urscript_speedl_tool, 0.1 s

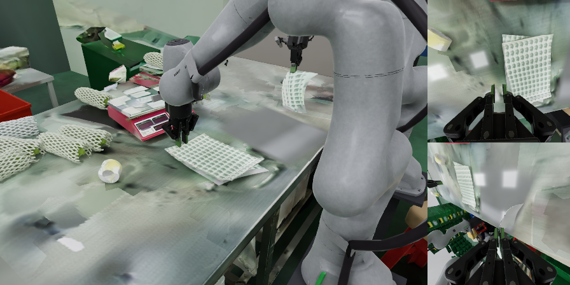R 365 492 1405, -24 81 -54, 44 59 68, 8. L -109 572 919, -3 99 10, 76 -4 65, 23. Camera 719, 0 53 85, 100 0 0

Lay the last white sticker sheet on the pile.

speedl(in_tool([0.083, -0.260, 0.128, -0.25, 0.54, 0.89]), a=5) # right
rq_move(254) # right
speedl(in_tool([0.076, -0.244, -0.005, -0.11, 0.19, 0.91]), a=5) # left
rq_move(188) # left
